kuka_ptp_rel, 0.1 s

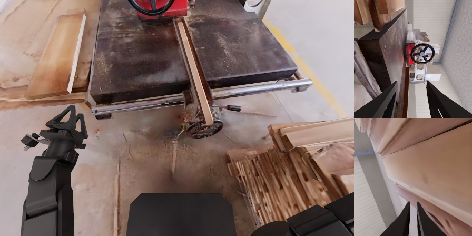R joints -4 0 -63 -112 -120 -47 -50, 275 -588 32, -3 -82 -58, 14 57 -81, 9. L joints -20 -5 21 111 101 3 -19, 461 322 89, 100 -2 2, -2 -1 100, 42. Torso joints 52. Base. Camera 218 25 481, 50 0 -87, 0 -100 0

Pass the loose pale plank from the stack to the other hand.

R: PTP_REL {A1 -1.01, A2 1.27, A3 -0.84, A4 1.86, A5 0.18, A6 0.00, A7 -0.81}
R: GRIP(9.1)
L: PTP_REL {A1 -1.15, A2 1.65, A3 -1.45, A4 2.01, A5 -1.50, A6 0.50, A7 0.87}
L: GRIP(43.6)
